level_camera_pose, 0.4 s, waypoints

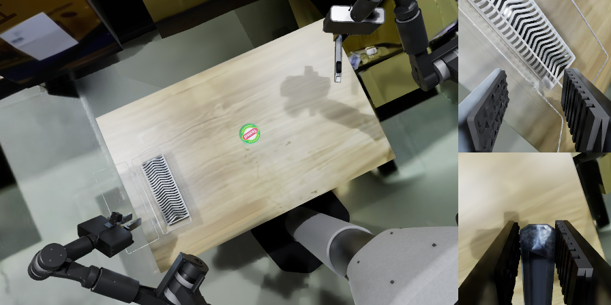R 346 985 444, -1 100 1, 100 1 -5, 21. L -294 1030 -124, 54 78 30, 83 -45 -33, 34. Camera 1169, 0 100 8, 100 0 0
R587746361499600501600501495021 L427757219554578530583455467034

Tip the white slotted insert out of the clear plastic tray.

R587746361499600501600501495000 L441763214564567537566477429034
